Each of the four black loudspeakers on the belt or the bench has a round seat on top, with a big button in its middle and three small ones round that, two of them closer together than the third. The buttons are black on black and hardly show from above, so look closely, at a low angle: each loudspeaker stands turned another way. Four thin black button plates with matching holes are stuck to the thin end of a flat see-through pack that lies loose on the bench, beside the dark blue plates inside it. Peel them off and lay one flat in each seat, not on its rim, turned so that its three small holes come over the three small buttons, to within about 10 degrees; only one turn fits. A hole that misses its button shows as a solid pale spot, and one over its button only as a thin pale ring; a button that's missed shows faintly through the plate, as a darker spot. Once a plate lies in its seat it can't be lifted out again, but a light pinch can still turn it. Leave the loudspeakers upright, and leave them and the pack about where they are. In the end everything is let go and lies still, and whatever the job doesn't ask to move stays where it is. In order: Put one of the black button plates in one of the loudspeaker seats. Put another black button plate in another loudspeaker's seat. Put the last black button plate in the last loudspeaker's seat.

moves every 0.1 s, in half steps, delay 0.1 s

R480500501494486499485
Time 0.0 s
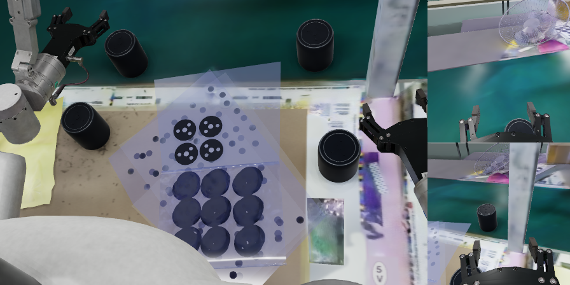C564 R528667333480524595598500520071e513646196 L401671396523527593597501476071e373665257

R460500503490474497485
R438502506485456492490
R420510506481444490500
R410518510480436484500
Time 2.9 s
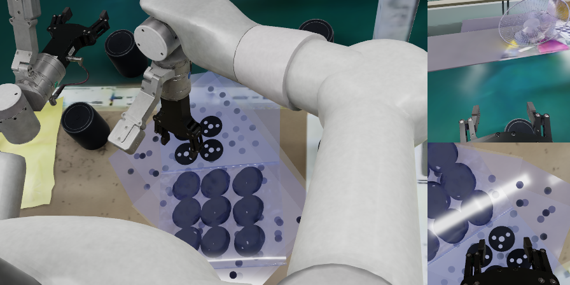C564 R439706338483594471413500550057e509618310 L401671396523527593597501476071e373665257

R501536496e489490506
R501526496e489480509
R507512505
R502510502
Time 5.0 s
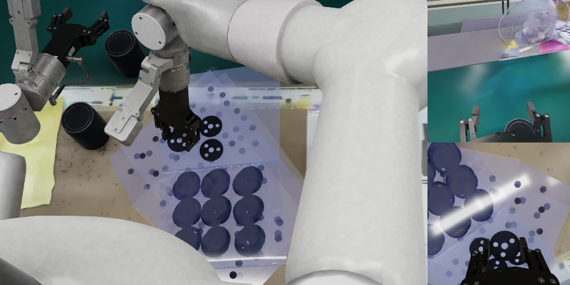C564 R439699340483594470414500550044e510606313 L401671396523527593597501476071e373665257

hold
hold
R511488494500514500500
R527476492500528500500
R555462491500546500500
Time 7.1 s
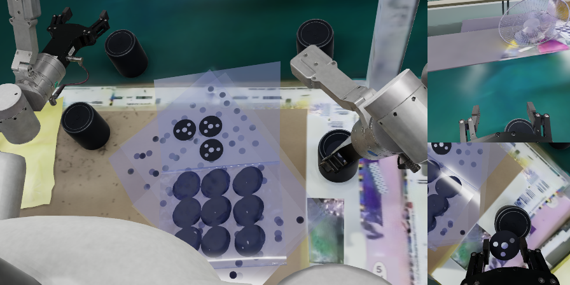C564 R510682320479594527580500560044e569595242 L401671396523527593597501476071e373665257

R507502495
R501502496
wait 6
R496510515
R492518529500498500500
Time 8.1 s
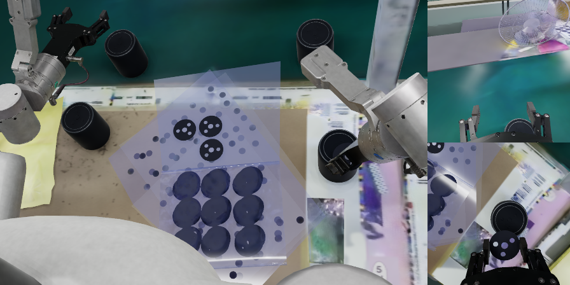C564 R511683320480594527581500559044e569595242 L401671396523527593597501476071e373665257

R489528538500494500500
R487536538500494500500
R491532523
R495526511
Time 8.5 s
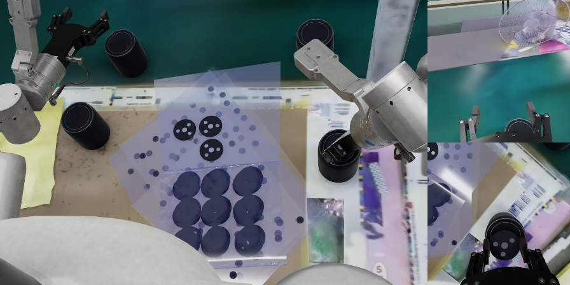C564 R509689327479594527579500562044e569598249 L401671396523527593597501476071e373665257

R501518504
R500512502
R500506502
hold
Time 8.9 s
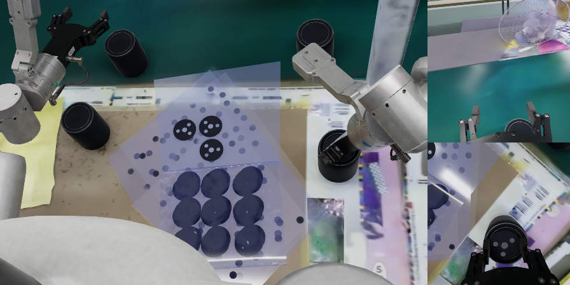C564 R509691327479594527579500562044e569599251 L401671396523527593597501476071e373665257

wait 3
R502498504
R503498506
R503498506
R501498504
hold
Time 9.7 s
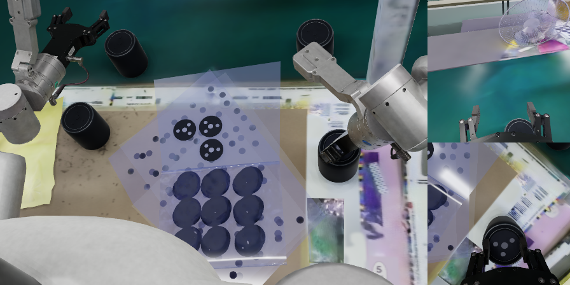C564 R509691328479594527579500561044e569599252 L401671396523527593597501476071e373665257

hold
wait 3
R500498502502500500514
R500498500502500500512
R500500500500498500509
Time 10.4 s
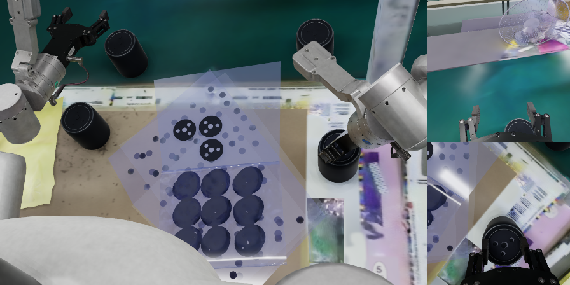C564 R509691328479594527579500562055e569599252 L401671396523527593597501476071e373665257

hold
hold
hold
hold
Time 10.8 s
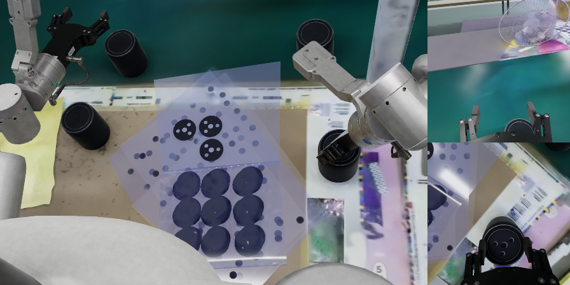C564 R509691328479594527578500562056e569599252 L401671396523527593597501476071e373665257

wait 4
R486482502
R472464506
R436456516502496502500
R412460522502494500500
R386484525502490500500
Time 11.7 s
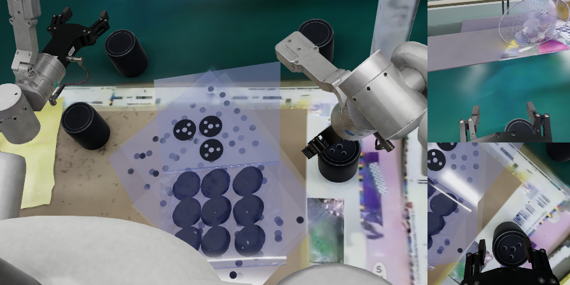C564 R499684330479594526578500562056e566601260 L401671396523527593597501476071e373665257

R375504528502490502500
R374526524500490502500
R376538524500492502500
R380552520498492502500
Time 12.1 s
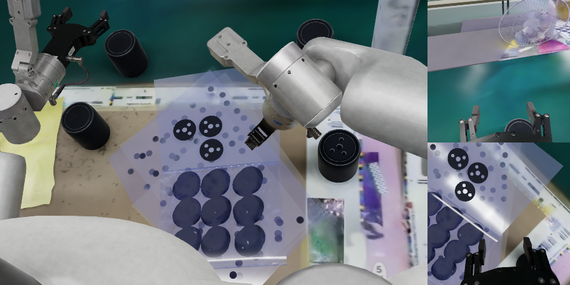C564 R475688337478594527575499566056e557609279 L401671396523527593597501476071e373665257

R383560517498492500500
R405560512498492500500
R422554506498494502500
R450544504
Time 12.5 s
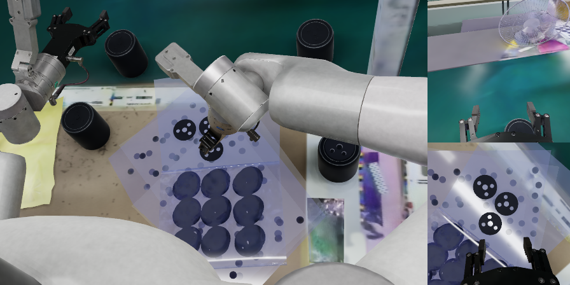C564 R456699341476594525572499570056e544618292 L401671396523527593597501476071e373665257

R464534503500498500500
R482518502
R492508497e493494509
Re499492506
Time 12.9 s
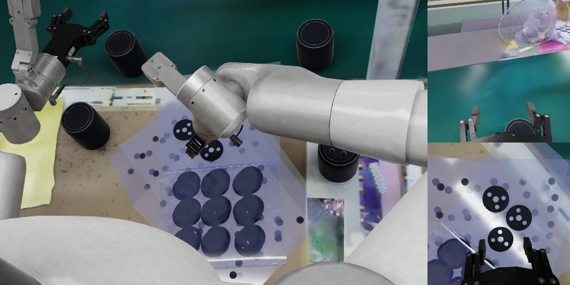C564 R452703341476594525571499571056e539621295 L401671396523527593597501476071e373665257

hold
hold
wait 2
R500516498
R498532496
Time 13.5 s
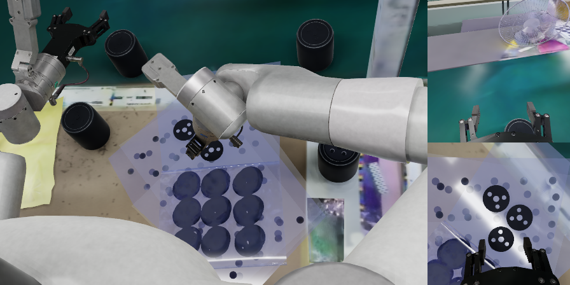C564 R452704341476594526571499570056e539620296 L401671396523527593597501476071e373665257

R497540492
R497538492
R499526494
R501518496
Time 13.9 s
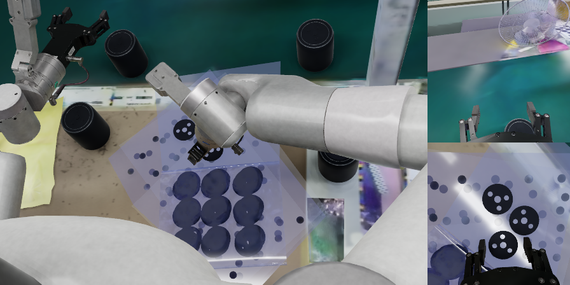C564 R451711340476594525571499570056e538623296 L401671396523527593597501476071e373665257

R500512500
R500512498
R500508498498500500482
R502504498498500500482
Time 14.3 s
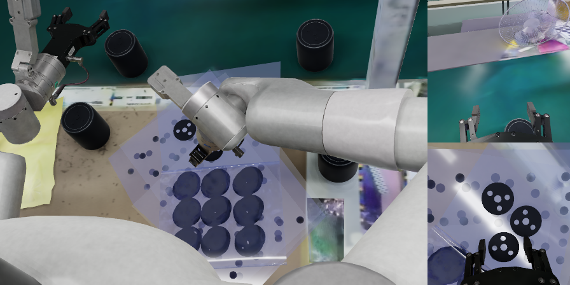C564 R451712340475594525571500571051e537623296 L401671396523527593597501476071e373665257

R504504499500500498488
R504504499500500498494
R504504499500500498494
R504504499500500498494
R504496501500500498504
R505488505
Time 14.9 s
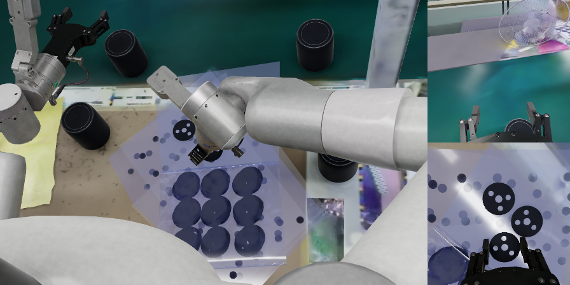C564 R451712340476594524571500570045e537623296 L401671396523527593597501476071e373665257

R503468506
R501450508
R501442510
R501440510
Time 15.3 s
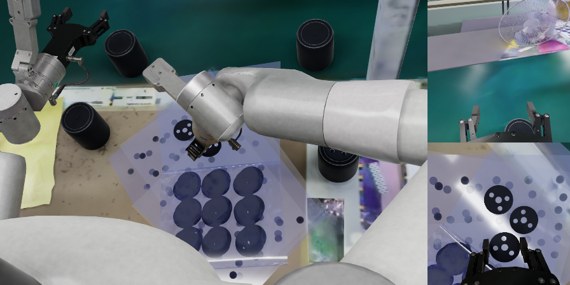C564 R451704341476594524571500570045e538621297 L401671396523527593597501476071e373665257

R501462508
R501486506
hold
hold
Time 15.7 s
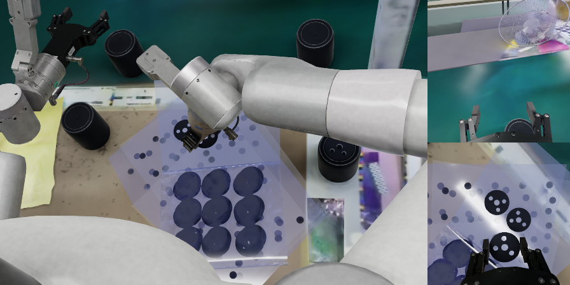C564 R451699342476594524571500570045e539618297 L401671396523527593597501476071e373665257

R515484510502514500500
R529468520502528500500
R550454540500546502500
R566448554500558500500
R581448568502568500500
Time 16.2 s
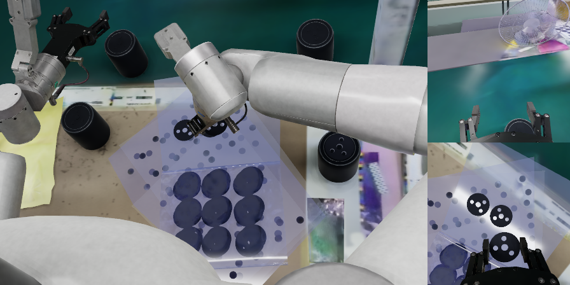C564 R460691348485594530589500545045e541617296 L401671396523527593597501476071e373665257

R588452573504572499500
R597460578502574500500
R595466576502574500500
R599474578502576500500
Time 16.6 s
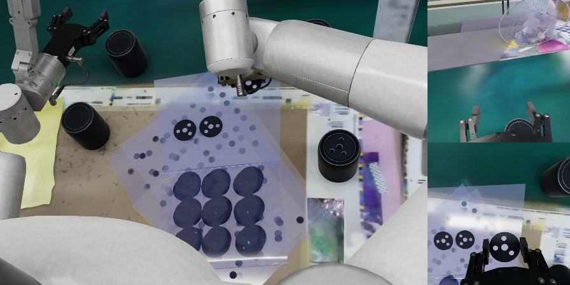C564 R480683363504594534600499491045e542614296 L401671396523527593597501476071e373665257

R593480577500574500500
R579490566500564500500
R571490561504552498500
R550498542502536500500
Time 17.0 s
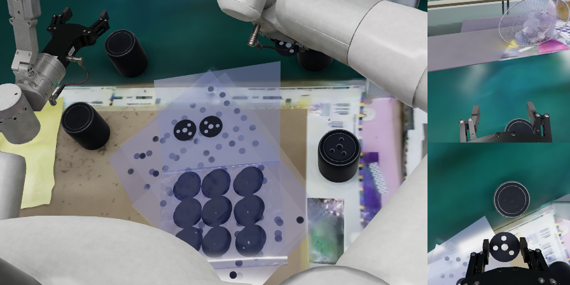C564 R496681377518594529585500447045e540610299 L401671396523527593597501476071e373665257

R536502530502526500500
R516502512500514500500
R504500503
hold
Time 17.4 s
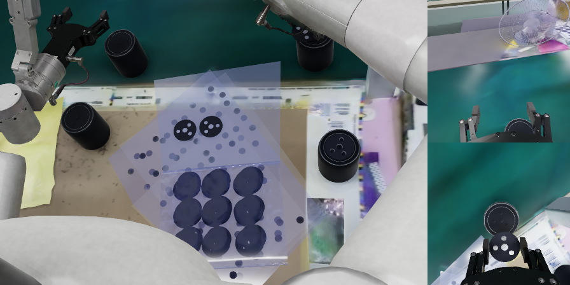C564 R501682380521594527578501437045e538608301 L401671396523527593597501476071e373665257

hold
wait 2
R507512511
R517522522498500498500
R520536528
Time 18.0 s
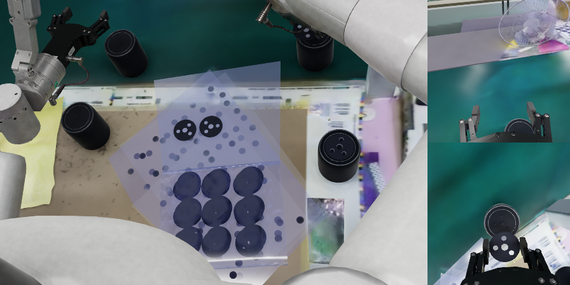C564 R503683383522594527578500437045e536610302 L401671396523527593597501476071e373665257

R520546530e476538503
R514542516e482544498
R502540500
R498526498
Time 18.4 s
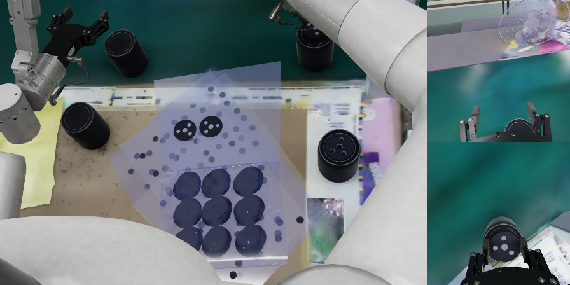C564 R506691387522594527578499437045e533614302 L401671396523527593597501476071e373665257

R498514500
R498506500
R500504500e498514496
Re498514496
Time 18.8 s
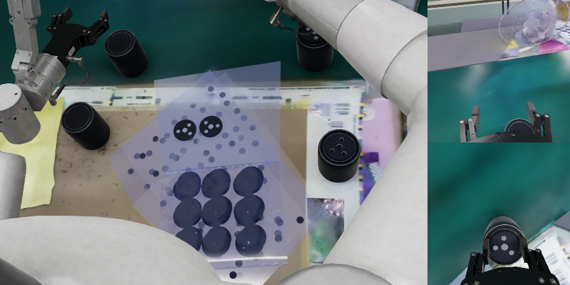C564 R506692387522594527578499437045e532616302 L401671396523527593597501476071e373665257

R498506496
hold
hold
hold
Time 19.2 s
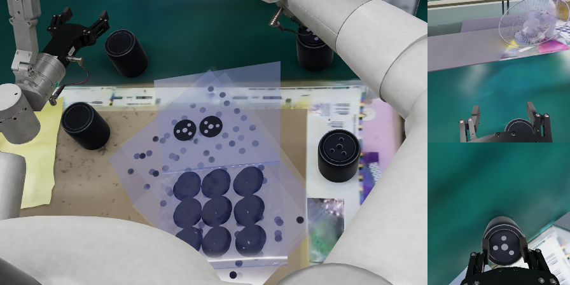C564 R506693387522594526578499437045e532617302 L401671396523527593597501476071e373665257

hold
hold
hold
hold
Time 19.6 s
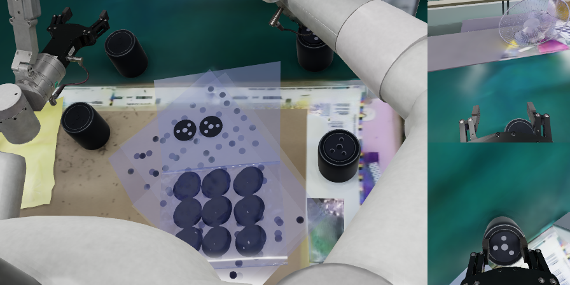C564 R505693387522594526578500437045e532617302 L401671396523527593597501476071e373665257

R500500500500500500514
R500500500500500500512
R500500500500500500508
hold
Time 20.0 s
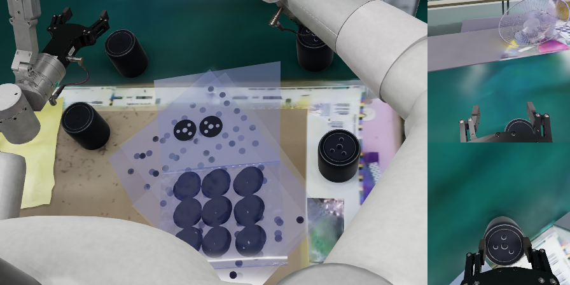C564 R505693387522594526578500437056e532617302 L401671396523527593597501476071e373665257

hold
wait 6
R500480498 L516502484490504503486
R499460494 L530504466482508504486
R501440496 L549512445473516508491
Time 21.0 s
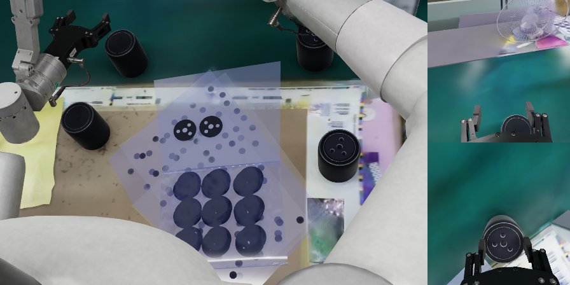C564 R505689386522594526578499438056e533615302 L404671392525534591596501473059e373665257

R501432496 L562528431465520511500
R504442498 L571536424462522515500
R506452501 L574544420458524518500
R506474499 L573550422458524522500
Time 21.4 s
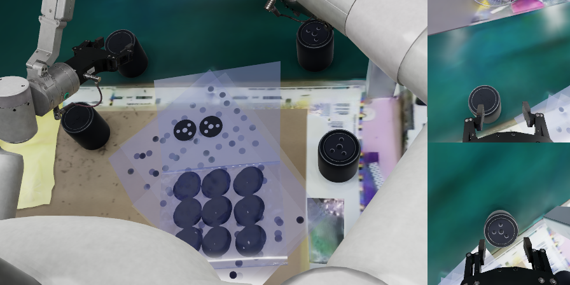C564 R505679385521594527578500438056e536609302 L418681376533562571591500458058e369664260

R504492498 L567556423461524523500
L543528458479514513500
L535556443469518524500e397432606
L550578421456524532500e425418633
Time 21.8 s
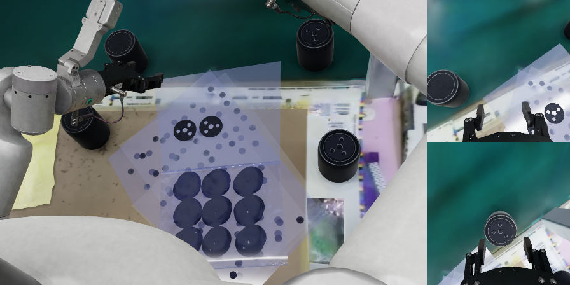C564 R505678385521594528578501438056e538607302 L429687366535576555586498448058e362658272

L548584419456526536500e457420635
L539586424459524538500e486426627
L521568447470518532500e504444596
L511542474483512524500e514466563
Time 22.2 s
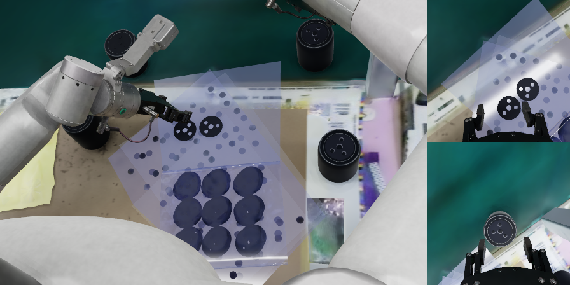C564 R505678385521594528578501438056e538607301 L438701352525592529578498437058e356649288

L507516495495506509500
L504502501
hold
hold
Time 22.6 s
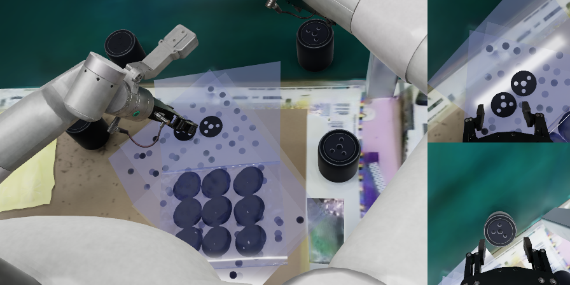C564 R505678385521594528578501438056e538607301 L439703351523594526576500435058e358646294

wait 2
R500500500500500500500 L500516498
L501532496
L499538492
L499534492e488478520
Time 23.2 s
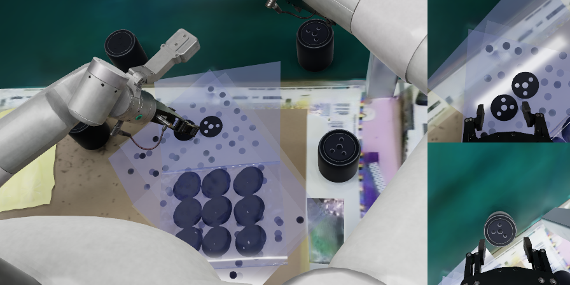C564 R505678385521594528578501438056e538607301 L440707351523594527576500435058e357645295

L499526496e487470526
L492514503
L498510500
L498510500e496480519
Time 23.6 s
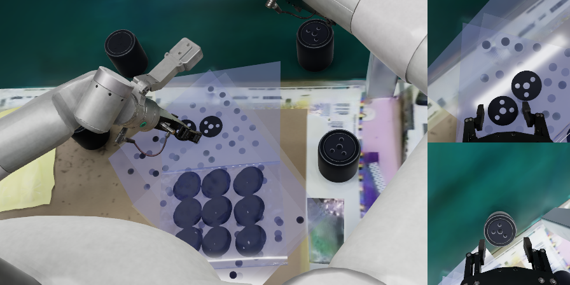C564 R505678385521594528578501438056e538607301 L440711351523594526576500435058e355642297

L500506500500500502482e496480519
L498504500498500502482
L500504498498500500487
L498504498498500500495
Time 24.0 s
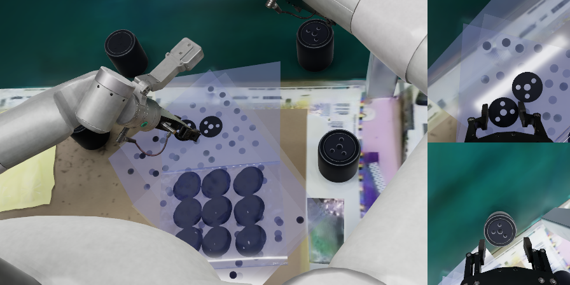C564 R505678385521594528578501438056e538607301 L440711351523594527576500435045e355640299

L498504496498500500495
L498504496500500502495
L498496498500500502505
L500486500
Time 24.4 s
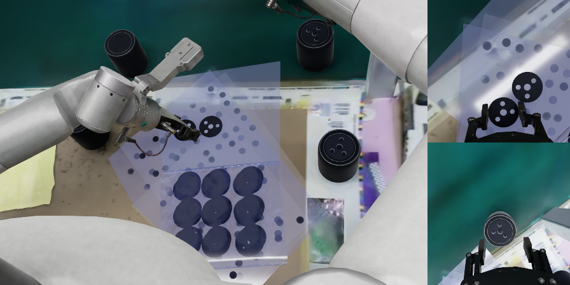C564 R505678385521594528578501438056e538607301 L440711351522594527576500435045e355639300

L504466501
L507450505e491466525
L507440507e490456532
L500436514
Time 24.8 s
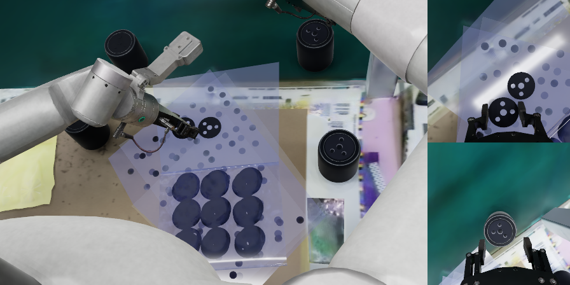C564 R505678385521594528578501438056e538607301 L440704351522594525576500435045e354636302

L503460508
L503484506
hold
hold
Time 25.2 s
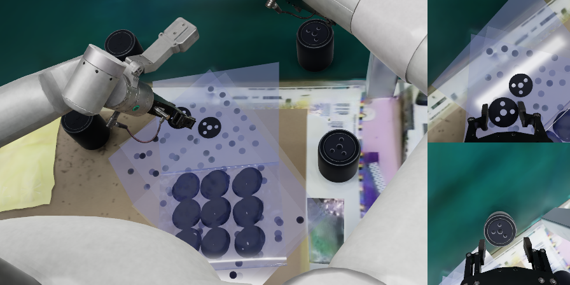C564 R505678385521594528578501438056e538607301 L440699352522594526576500435045e352632304

L486482502500514500500
L472466502500528500500
L443454511502544500500
L425448512502558500500e424374508
L394448510500572502500e418328507
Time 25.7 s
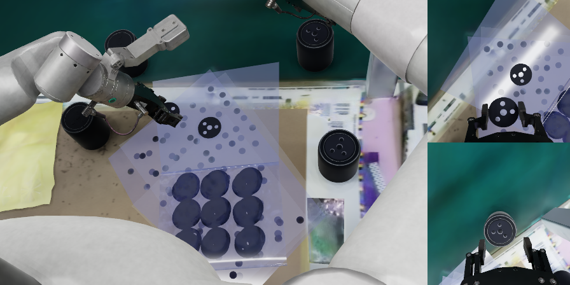C564 R505678385521594528578501438056e538607301 L434693352529594520557499418045e345623304

L368444511501586504500e422318492
L340446507499602506500e430334477
L311450504499614508500e439362466
L288460495498622514500e451394464
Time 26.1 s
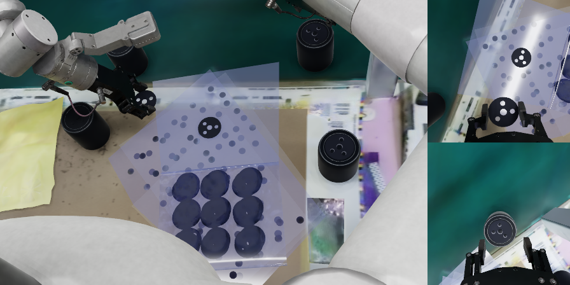C564 R505678385521594528578501438056e538607301 L423685356540591511522502403045e337604304

L269472490496626519500e466424470
L283488490497610521500e482450482
L316498496498588518500e496470497
L377502504499556510500
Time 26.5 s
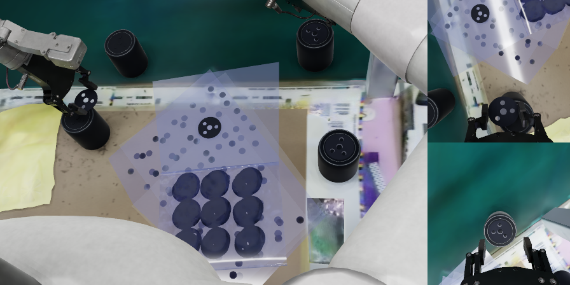C564 R505678385521594528578501438056e538607301 L391682354532593484455501411045e333594301

L443504509501528504500
L484504504502514500500
L496502501
hold
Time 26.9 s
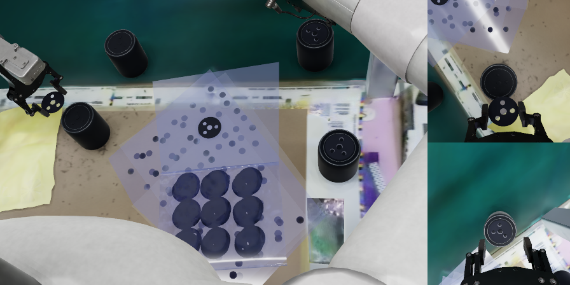C564 R505678385521594528578501438056e538607301 L383683356529594481445501417045e333593302

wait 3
L517508492
L532516484500498500500
L540524479
L541530476
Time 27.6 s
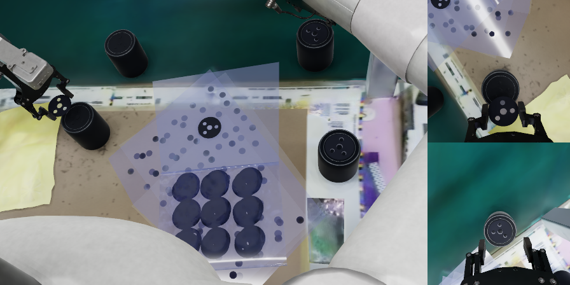C564 R505678385521594528578501438056e538607301 L388685353529594482446501416045e334594302

L528528484498500500500e512494513
L513522490e512490513
L502512500
L502506502
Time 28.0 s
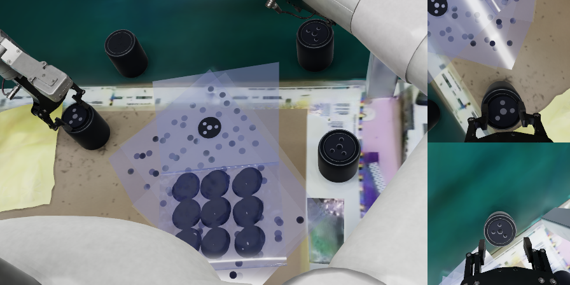C564 R505678385521594528578501438056e538607301 L392690351529594481446500416045e335593304

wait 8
L502500500
hold
hold
hold
